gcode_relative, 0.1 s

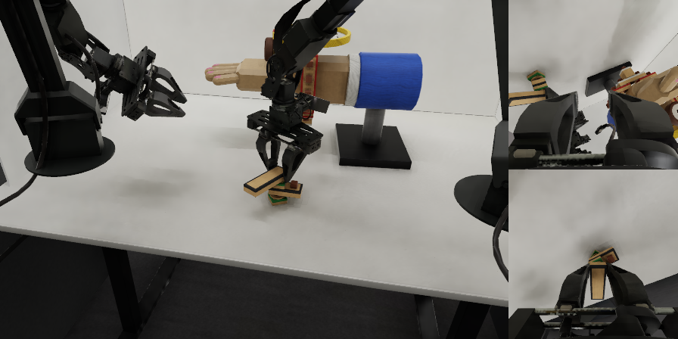R 214 15 70, 1 2 -100, -53 -85 -2, 31. L 244 224 178, 45 -63 -64, 88 18 44, 29. Camera -451 -73 476, 84 17 -52, 20 -98 0

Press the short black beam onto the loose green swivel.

T1 G91 G1 X-0.1 Y-0.4 Z-1.5 A0.0 B0.0 C0.0 S0.0
T2 G91 G1 X0.0 Y0.0 Z0.0 A0.0 B0.0 C0.0 S30.3
